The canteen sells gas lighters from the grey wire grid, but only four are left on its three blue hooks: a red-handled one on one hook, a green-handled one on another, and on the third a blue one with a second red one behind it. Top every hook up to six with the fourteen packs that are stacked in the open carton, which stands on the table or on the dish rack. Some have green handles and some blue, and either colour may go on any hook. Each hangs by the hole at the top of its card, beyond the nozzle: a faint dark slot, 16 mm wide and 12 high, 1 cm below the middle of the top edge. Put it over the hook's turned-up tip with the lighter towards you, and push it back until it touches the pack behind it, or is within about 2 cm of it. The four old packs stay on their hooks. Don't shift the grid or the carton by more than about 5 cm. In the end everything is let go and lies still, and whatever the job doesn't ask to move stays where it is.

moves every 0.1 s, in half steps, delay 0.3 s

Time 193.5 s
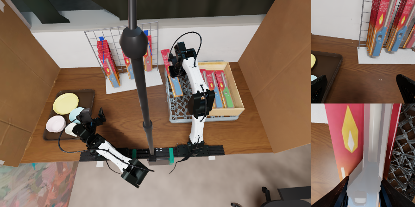C560 R530685408480593530595511531036 L411695352490514599599488512091

R425534485518504504490
R430532481518506504490
R432534480523506505490
R434540480525506506490
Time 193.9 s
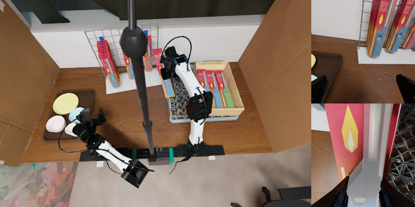C560 R516688408475589539593511535036 L411695352490514599599488512091

R453538480520508504490
R460540480523508505490
R456540483532508506490
R456544477536508507490
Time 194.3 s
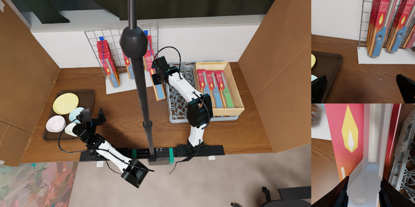C560 R503694406470580552592510538036 L411695352490514599599488512091

R460550475538508506490
R470560478535512503490
R479570480532514500490
R482556483535514499490
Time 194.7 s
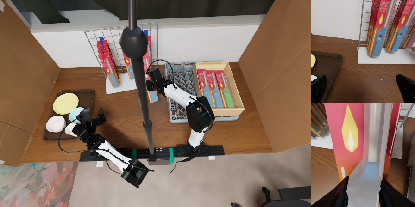C560 R492699404465565567591508540036 L411695352490514599599488512091

R482552485535516499490
R483548487535518497490
R481540487537520496490
R475522494537520498490
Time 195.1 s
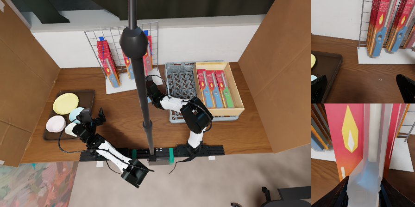C560 R484703402462543582592506539036 L411695352490514599599488512091

R468510498537522498490
R462512506530522494490
R460514513522522491490
R459502518519520494490
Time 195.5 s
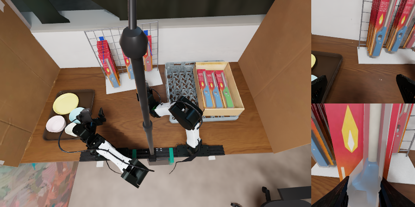C560 R476702401465517592594505534036 L411695352490514599599488512091

R467496515518516496490
R473480520515514501490
R474466523514512504490
R481470519510508505490
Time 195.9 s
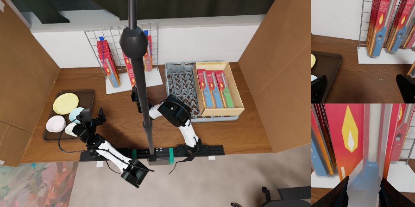C560 R469703402473505596596501527036 L411695352490514599599488512091

R488486508507506502490
R492506503
R494510500
R492508501
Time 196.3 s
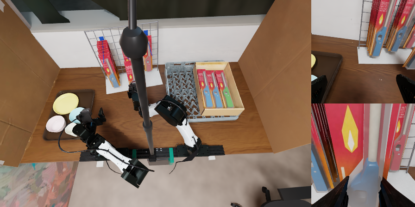C560 R466697405477498597597502523036 L411695352490514599599488512091

R492506501
R492506501
R496504499
hold
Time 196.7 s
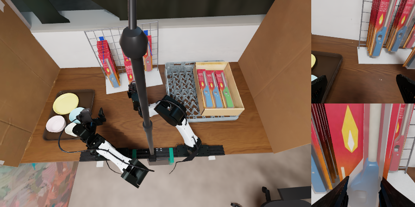C560 R466697405479497598598501521036 L411695352490514599599488512091

hold
hold
R496498508
R494498515
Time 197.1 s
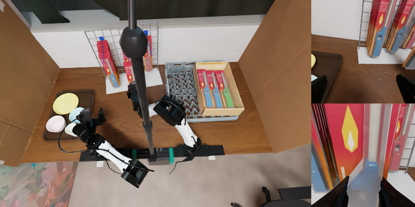C560 R465698405479497598598500521036 L411695352490514599599488512091

R496498518
R497502518
R500504519
R501504521
R504504524
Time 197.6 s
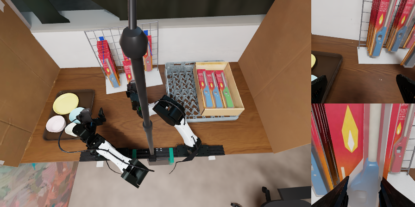C560 R463697406479496598598501521036 L411695352490514599599488512091

R504506520
R505506515
R503506509
R503504509
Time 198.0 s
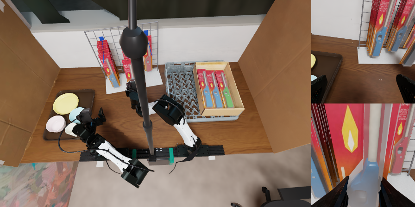C560 R463697408480496598598501520036 L411695352490514599599488512091

R503504509
R503504509
R503502508
hold
hold
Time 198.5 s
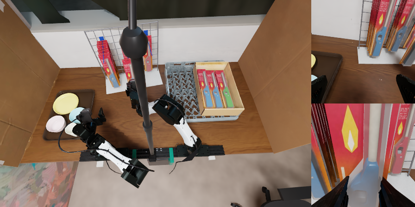C560 R463697409480497598598501520036 L411695352490514599599488512091

hold
hold
hold
hold
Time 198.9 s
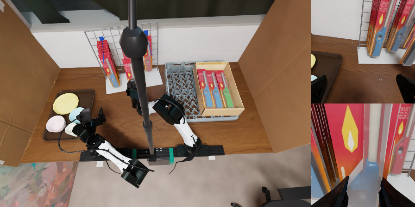C560 R463697410479497598598500521036 L411695352490514599599488512091

R501500504
R501502510
R501502515
R501504516
R499504515
R496506514
R496506514
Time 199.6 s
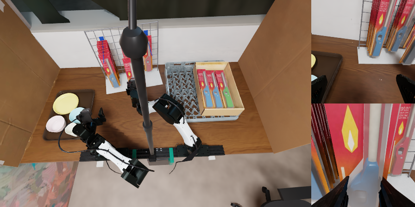C560 R463697411479497598598500521036 L411695352490514599599488512091

R496506514
R496506514
R496506514
R495504516
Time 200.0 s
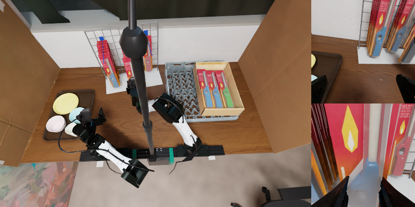C560 R463698414479497598598500521036 L411695352490514599599488512091

R494504519
R492502528499498503490
R490500533499496504490
R486500547499496504490
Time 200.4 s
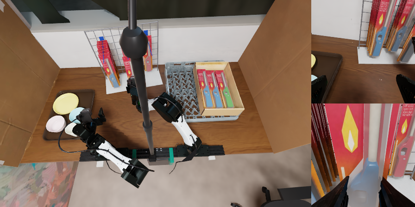C560 R462699417479497598598500521036 L411695352490514599599488512091

R485500556
R488500540
R489500535
R487500532
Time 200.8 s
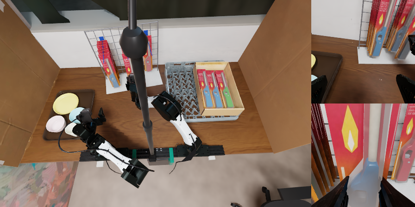C560 R461699424479498598598500521036 L411695352490514599599488512091

R487500532
R492502528
R495504523499500504490
R496502520
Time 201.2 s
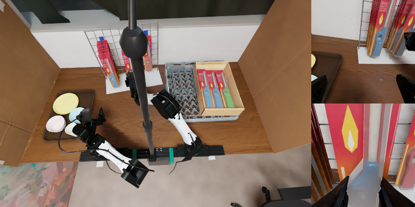C560 R459699431478498598598500522036 L411695352490514599599488512091

R495502516499502503490
R497502516
R498502513
R501498508
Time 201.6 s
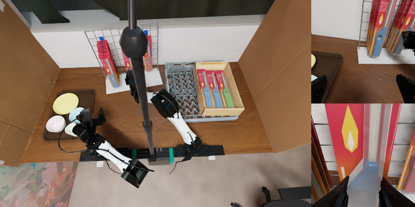C560 R458700435478498598598501522036 L411695352490514599599488512091

R501496504502500499490
R501496502
hold
hold
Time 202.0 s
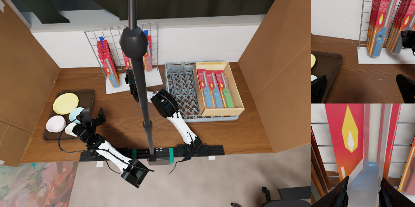C560 R458700437479498598598501521036 L411695352490514599599488512091

hold
hold
hold
hold
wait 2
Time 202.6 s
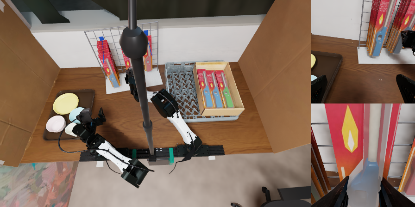C560 R458700437478498598598501522036 L411695352490514599599488512091

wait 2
R500500500500500500515
R500500500500502500515
R500500500500500500513
R502506499
R501510497
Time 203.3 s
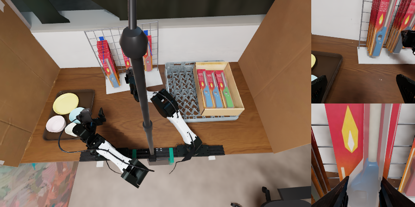C560 R458699437479497598598501522043 L411695352490514599599488512091

R501510497
R506482460501502504500
R508452423505502509500
R528456406497502509500
R535442402494500515500
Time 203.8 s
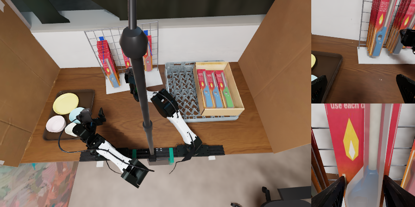C560 R458698437479496598598501522049 L411695352490514599599488512091

R544442416493500517500
R568462444486502515500
R580480461480502509500
R589488470475502506500
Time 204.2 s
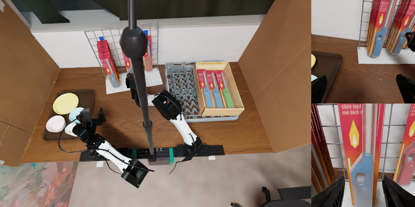C560 R462697425478499597597502522049 L411695352490514599599488512091

R574480482482502508500
R573476480480502511500
R573482474475498506500
R580482469473498507500
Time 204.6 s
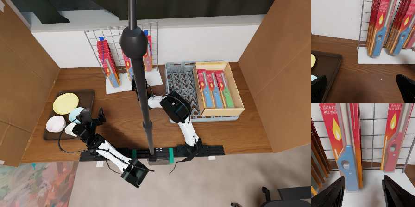C560 R473696419480510597598504520049 L411695352490514599599488512091

R586472474475500508500
R584476474473500507500
R584482472472498505500
R579472478475498508500
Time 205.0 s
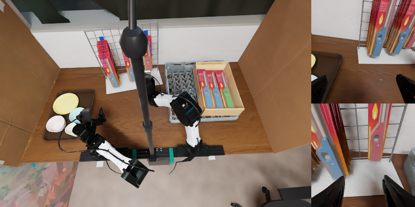C560 R486696417482526595598504518049 L411695352490514599599488512091

R576462481477498508500
R573454484480498509500
R541450491491498511500
R539444491495498510500
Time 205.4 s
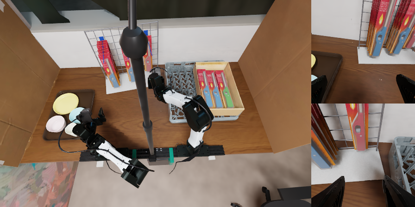C560 R502695414484543589599504516049 L411695352490514599599488512091

R552452485487498504500
R572456482481498500500
R551450494492498503500
R548450492494496502500
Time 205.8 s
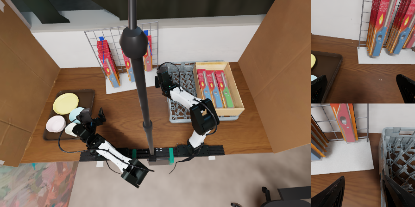C560 R513695412486555582599505514049 L411695352490514599599488512091

R556460486487496500500
R573462484483498499500
R548454492494498502500
R544464494492496501500
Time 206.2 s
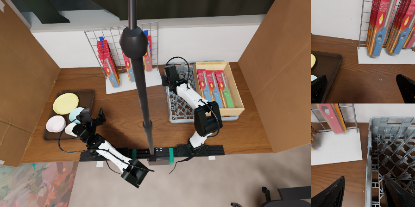C560 R524694411489566574599504511049 L411695352490514599599488512091

R553480489484496497500
R563490492480498496500
R568492496479498494500
R569496492477496495500
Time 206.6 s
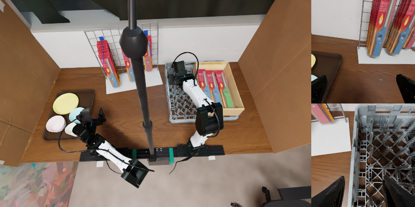C560 R536693409491575566600503509049 L411695352490514599599488512091

R573490491477498495500
R551484496487496498500
R551486496487496498500
R559490489480496498500
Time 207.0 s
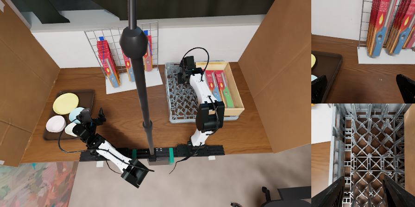C560 R550693407496585553600501506049 L411695352490514599599488512091

R574492488477498495500
R558492496484498497500
R555496494484498497500
R561500488480498498500
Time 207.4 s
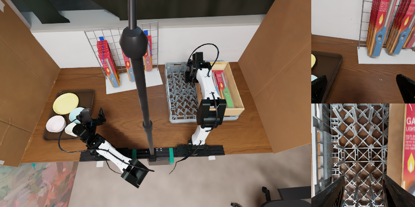C560 R561693405498591542600500504049 L411695352490514599599488512091

R575502486476500497500
R560502491482498497500
R553502493486498496500
R547502489484498497500
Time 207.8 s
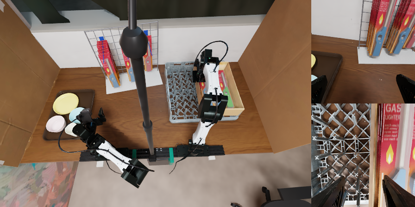C560 R573693403500596529600499502049 L411695352490514599599488512091

R549502488484500497500
R546504491486502496500
R537504492488500496500
R525500492492500496500
